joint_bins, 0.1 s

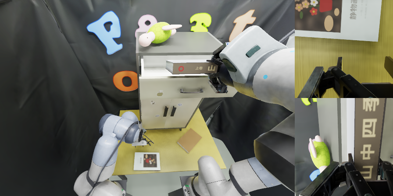R joints 96 -43 -2 -92 -74 68 -38, 274 -169 1102, 89 -5 -46, -46 0 -89, 38. L joints -25 39 -1 -134 -17 159 -10, 371 117 120, -25 -1 -97, -2 100 0, 74. Camera -55 67 1309, 68 -4 -73, -6 -100 1

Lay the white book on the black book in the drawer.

128 131 123 134 130 129 124 1 126 130 128 130 128 128 126 214
